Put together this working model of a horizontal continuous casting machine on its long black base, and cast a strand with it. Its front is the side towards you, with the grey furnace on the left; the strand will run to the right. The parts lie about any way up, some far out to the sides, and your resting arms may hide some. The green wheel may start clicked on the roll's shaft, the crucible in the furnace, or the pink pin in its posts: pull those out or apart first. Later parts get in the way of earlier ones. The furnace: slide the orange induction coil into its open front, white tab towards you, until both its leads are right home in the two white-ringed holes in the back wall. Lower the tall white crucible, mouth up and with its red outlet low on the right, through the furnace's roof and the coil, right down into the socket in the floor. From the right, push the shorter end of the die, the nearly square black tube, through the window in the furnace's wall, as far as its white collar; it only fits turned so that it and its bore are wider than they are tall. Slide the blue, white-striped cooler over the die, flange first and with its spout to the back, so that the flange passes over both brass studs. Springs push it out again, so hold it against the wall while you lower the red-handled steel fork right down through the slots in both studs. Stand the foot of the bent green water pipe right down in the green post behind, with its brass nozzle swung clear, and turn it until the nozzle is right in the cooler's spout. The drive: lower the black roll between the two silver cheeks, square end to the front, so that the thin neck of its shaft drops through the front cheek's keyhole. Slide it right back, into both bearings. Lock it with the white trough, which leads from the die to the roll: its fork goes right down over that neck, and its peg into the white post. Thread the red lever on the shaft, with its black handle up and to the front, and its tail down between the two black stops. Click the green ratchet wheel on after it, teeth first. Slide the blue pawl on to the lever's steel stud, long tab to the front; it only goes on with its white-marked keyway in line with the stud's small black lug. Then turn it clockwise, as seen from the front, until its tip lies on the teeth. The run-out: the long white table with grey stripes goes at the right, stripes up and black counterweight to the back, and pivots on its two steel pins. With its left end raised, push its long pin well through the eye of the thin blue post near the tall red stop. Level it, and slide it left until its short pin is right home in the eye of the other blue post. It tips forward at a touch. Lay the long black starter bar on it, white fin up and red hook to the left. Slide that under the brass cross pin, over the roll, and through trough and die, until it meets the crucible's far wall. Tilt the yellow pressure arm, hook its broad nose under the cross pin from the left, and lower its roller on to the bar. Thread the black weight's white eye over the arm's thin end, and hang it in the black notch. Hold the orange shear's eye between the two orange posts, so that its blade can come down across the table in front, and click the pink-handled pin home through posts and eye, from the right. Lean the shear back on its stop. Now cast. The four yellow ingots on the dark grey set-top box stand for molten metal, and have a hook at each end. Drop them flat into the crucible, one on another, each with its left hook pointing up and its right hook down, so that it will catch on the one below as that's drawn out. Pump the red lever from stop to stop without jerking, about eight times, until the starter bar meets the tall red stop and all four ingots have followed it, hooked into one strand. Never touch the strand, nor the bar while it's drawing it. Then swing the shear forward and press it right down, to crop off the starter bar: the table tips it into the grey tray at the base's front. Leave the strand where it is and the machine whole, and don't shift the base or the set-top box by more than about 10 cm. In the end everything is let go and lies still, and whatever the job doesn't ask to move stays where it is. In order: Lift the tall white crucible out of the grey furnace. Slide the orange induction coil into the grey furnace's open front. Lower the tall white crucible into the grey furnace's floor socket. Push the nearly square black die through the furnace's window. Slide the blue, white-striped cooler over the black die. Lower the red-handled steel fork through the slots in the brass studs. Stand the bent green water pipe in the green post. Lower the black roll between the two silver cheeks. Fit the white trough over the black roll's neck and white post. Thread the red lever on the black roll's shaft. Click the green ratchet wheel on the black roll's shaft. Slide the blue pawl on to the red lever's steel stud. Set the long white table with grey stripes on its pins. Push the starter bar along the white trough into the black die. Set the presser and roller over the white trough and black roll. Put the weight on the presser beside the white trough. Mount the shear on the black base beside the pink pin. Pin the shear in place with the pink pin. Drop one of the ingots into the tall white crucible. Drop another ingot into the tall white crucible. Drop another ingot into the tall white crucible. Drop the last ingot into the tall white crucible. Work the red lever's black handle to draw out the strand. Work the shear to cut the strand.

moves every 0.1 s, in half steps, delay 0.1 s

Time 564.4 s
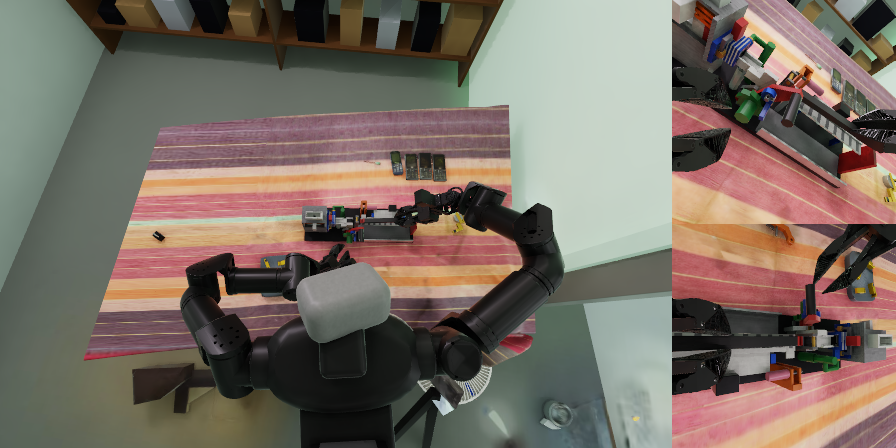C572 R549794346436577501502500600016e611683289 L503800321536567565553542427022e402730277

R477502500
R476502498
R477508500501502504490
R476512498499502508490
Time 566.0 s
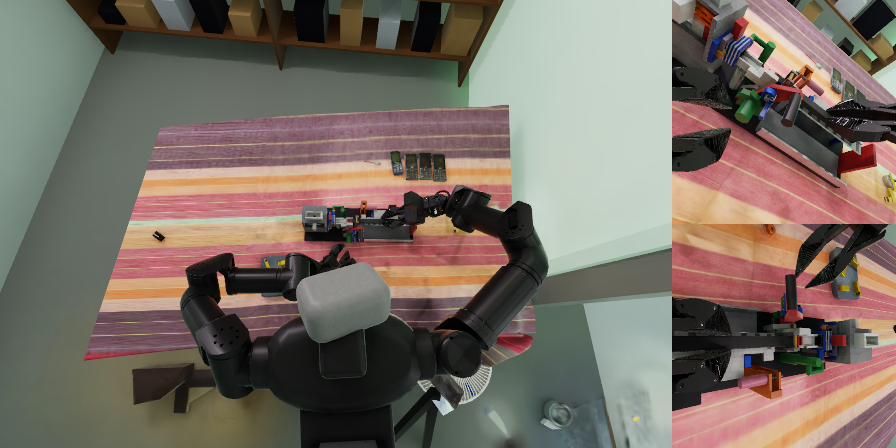C572 R536798347429571501502501600016e606689294 L503800321536567565553542426022e402730277

R488500501
R493500500
R493500500
R492500499
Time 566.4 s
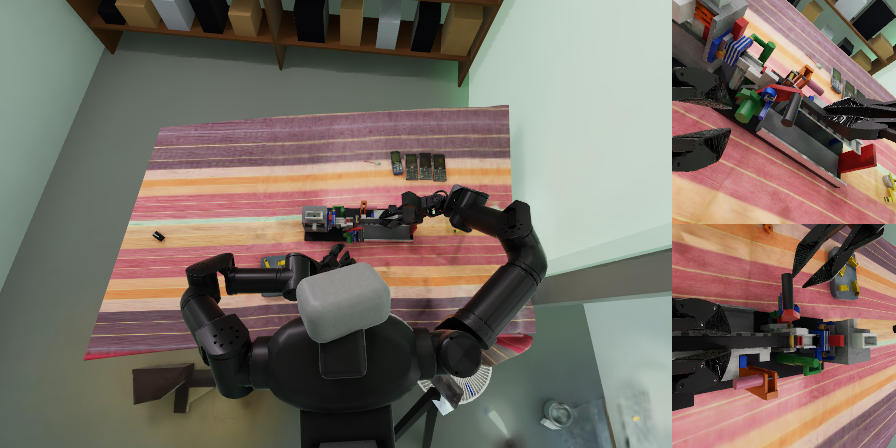C572 R535798347429571501502501600016e606689294 L503800321536567565553542426022e402730277

R489500498
R487500500
R488498501
R487498500
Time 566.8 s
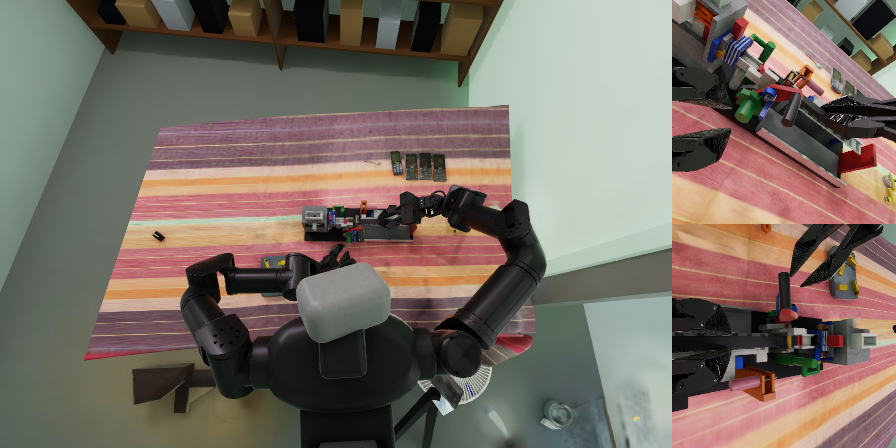C572 R533798347429571501502501600016e605689295 L503800321536567565553542426022e402730277

R490500500
R493500500
hold
hold
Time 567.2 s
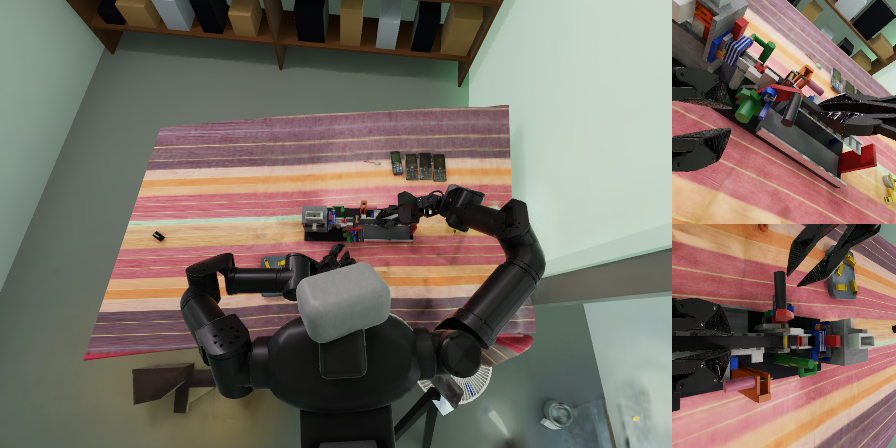C572 R532798347429571501502501600016e604689295 L503800321536567565553542426022e402730277

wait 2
R494500499
R489500498
R484500499
R486500501
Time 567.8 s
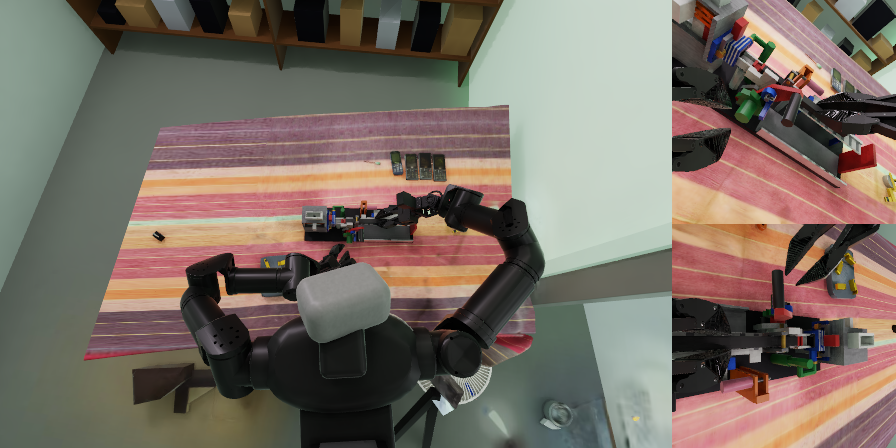C572 R530798347429571501502501600016e604689296 L503800321536567565553542426022e402730277

R487500500
R489500498
R489500498
R490498500
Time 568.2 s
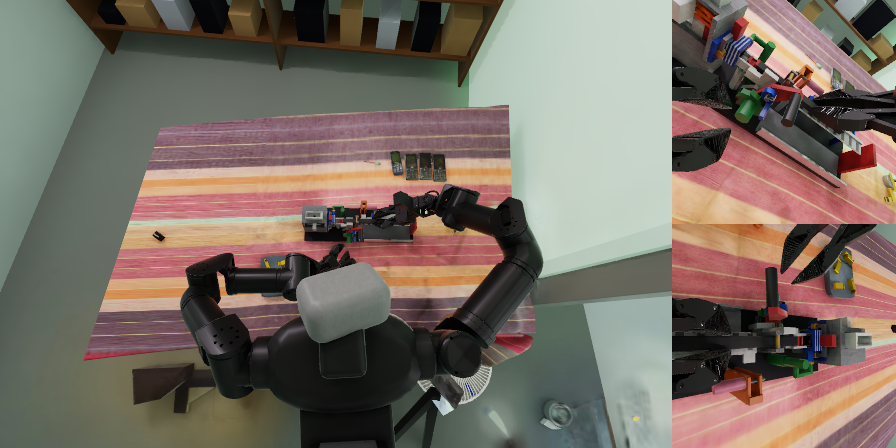C572 R528798347429571501502501600016e603689296 L503800321536567565553542426022e402730277

R490498500
R492500499
R490498500
R490498500
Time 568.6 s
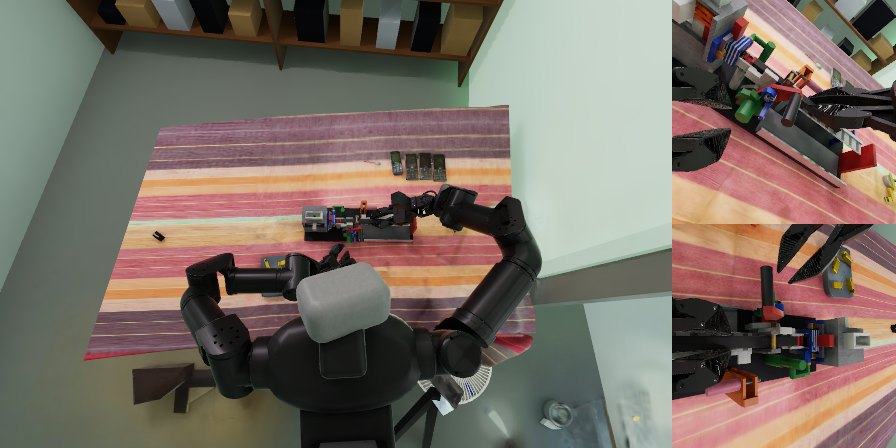C572 R526798347429571501502501600016e602689297 L503800321536567565553542426022e402730277

R490498500
R491498502
R491498502
R490498500
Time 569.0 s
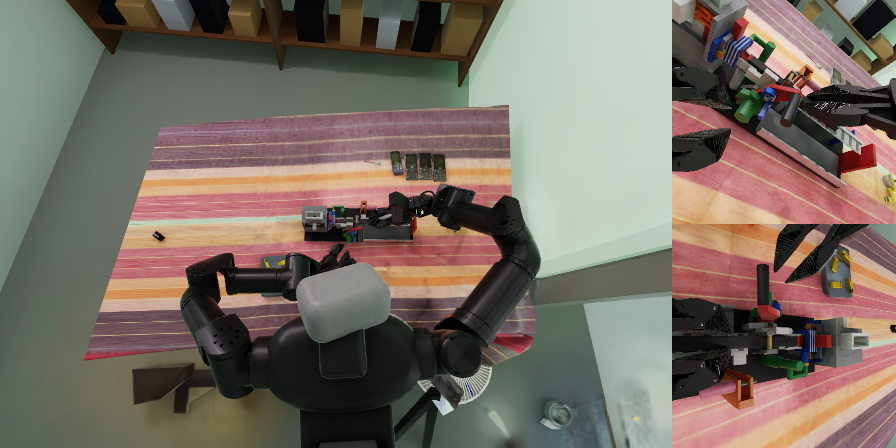C572 R524798347429571501502501600016e602689298 L503800321536567565553542426022e402730277

R493500500
hold
hold
hold
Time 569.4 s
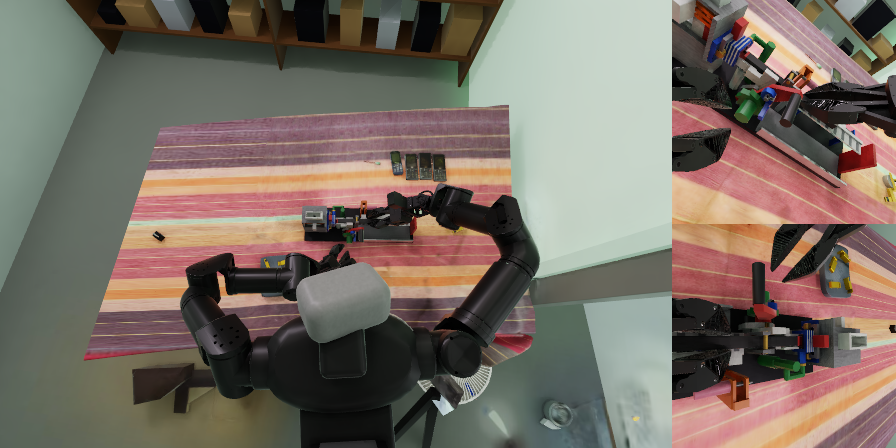C572 R523798347429571501502501600016e601689298 L503800321536567565553542426022e402730277

hold
R500500500500502500514
R500500500500500500507
R502498499500500500505
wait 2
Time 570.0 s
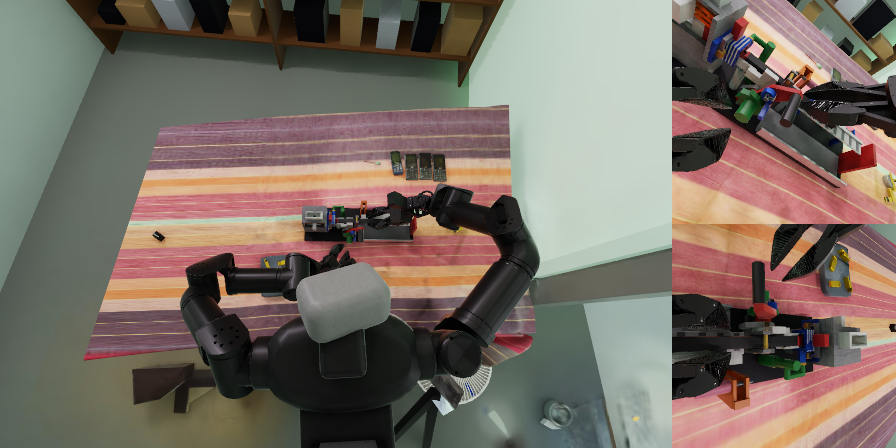C572 R523798347429570501503501600022e601688298 L503800321536567565553542426022e402730277

hold
R513496500501500492500
R524494499501500484500
R526486501501500484500
R526486501501500484500
R524492499501498484500
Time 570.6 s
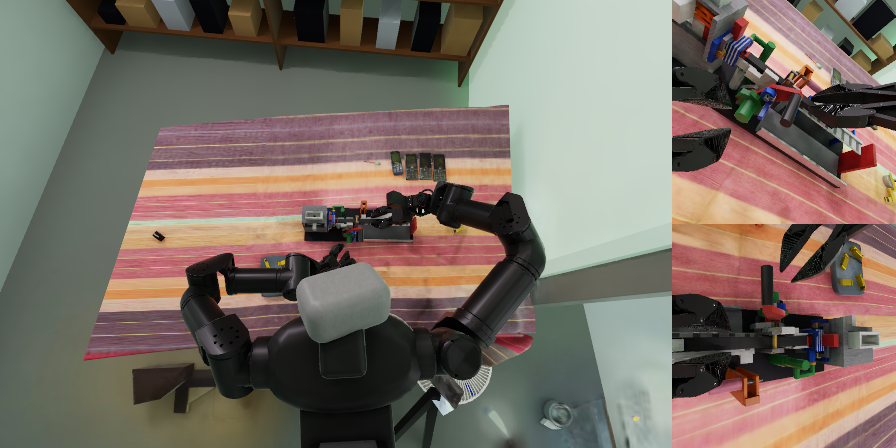C572 R528797347436577502503500600022e602684298 L503800321536567565553542426022e402730277

R523494500499498486500
R520498500499500486500
R517498499499500488500
R516498498500500490500
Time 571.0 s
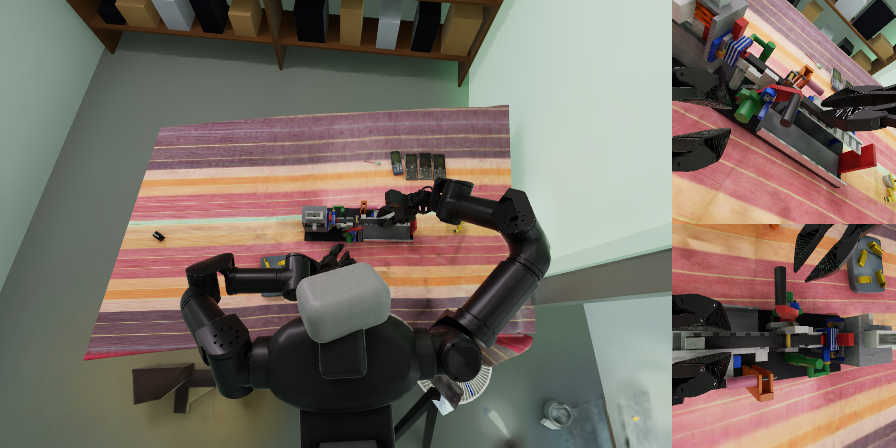C572 R533796347445583501503500600022e602678298 L503800321536567565553542426022e402730277

R513498498500500493500
R510498497500498493500
R512500499500498493500
R512500499500498493500
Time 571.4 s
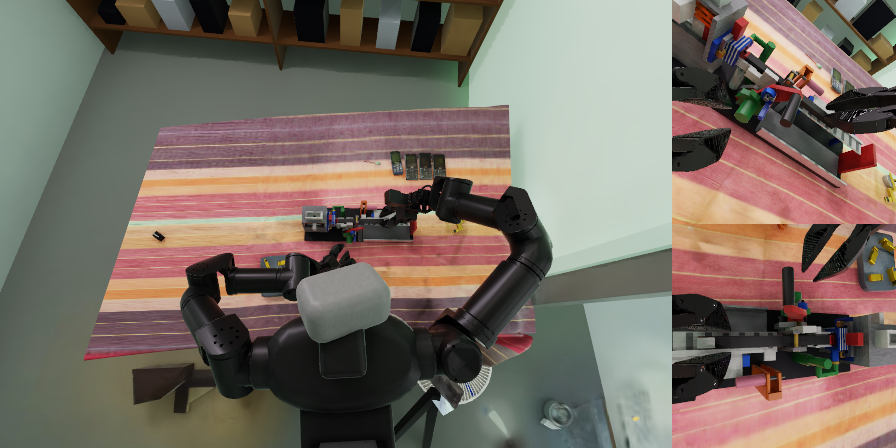C572 R535796347450586501503500600022e602676298 L503800321536567565553542426022e402730277

R512500496500500493500
R509500496500500493500
R509500498500500493500
R508500501500500493500
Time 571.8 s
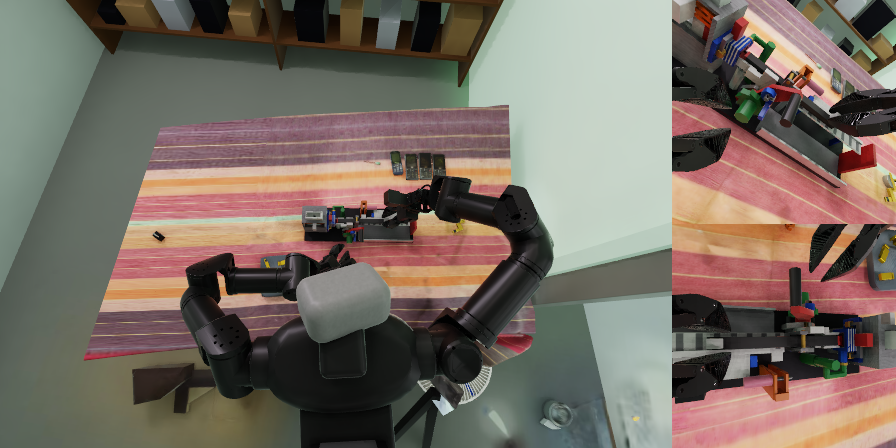C572 R538796347454589501503500600022e601674298 L503800321536567565553542426022e402730277

R510500500
R509500498499498496500
R510500497500500493500
R506500498
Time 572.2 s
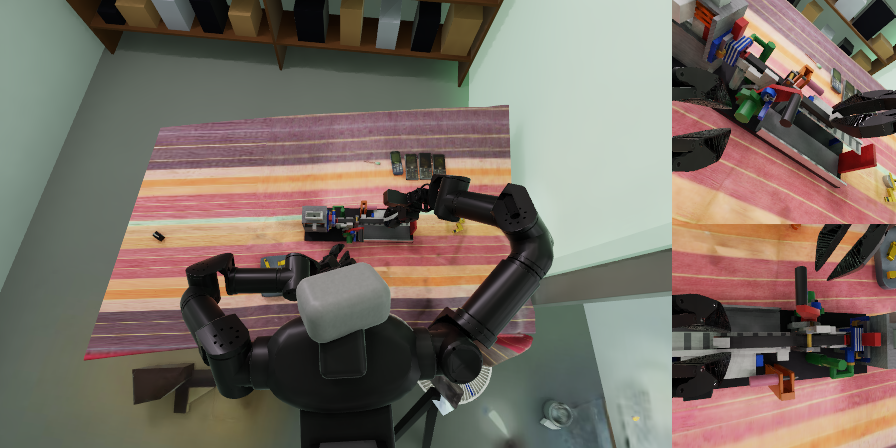C572 R540796347458591501503500600022e600673298 L503800321536567565553542426022e402730277

R504498499499498496500
R509500498499500496500
R510500500501500494500e502498499
R509500498
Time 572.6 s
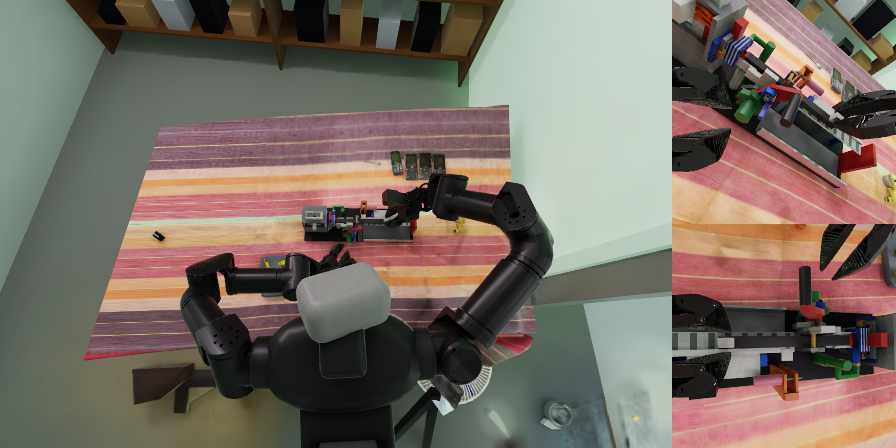C572 R541796347461592501503500600022e600672299 L503800321536567565553542426022e402730277

R500498500499500498478
R499500498499500498478
R498498501500498500485
R498498501500500500489
